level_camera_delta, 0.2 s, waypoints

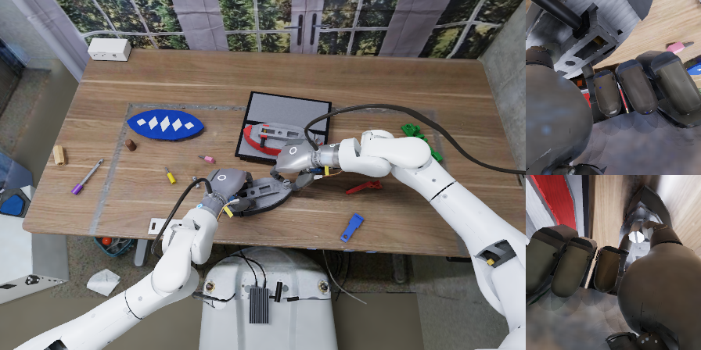R 54 789 345, 0 100 1, 74 1 -67, 16, tips -63 -150 225, -62 -176 225, -31 -144 132, -12 -150 120, 3 -158 114. L -47 797 314, 26 96 6, -22 0 98, 28, tips -67 146 221, -66 184 222, -29 146 128, -12 151 120, 5 160 111. Camera 855, -1 91 42, 100 2 0

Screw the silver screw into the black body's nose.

R503503494499527500484r500500500 L502500498500501500472t500500500i500500500r500500500
